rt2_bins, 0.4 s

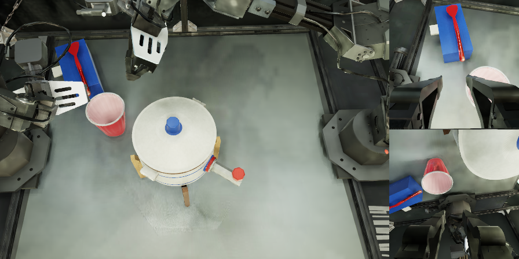R 57 101 290, -13 53 -84, -99 1 16, 22. L 64 274 192, 65 10 -75, 18 -98 2, 31. Camera -317 -14 778, 44 -1 -90, -3 -100 0

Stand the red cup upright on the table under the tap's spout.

0 144 156 92 144 126 138 153 97 132 147 128 128 93 103
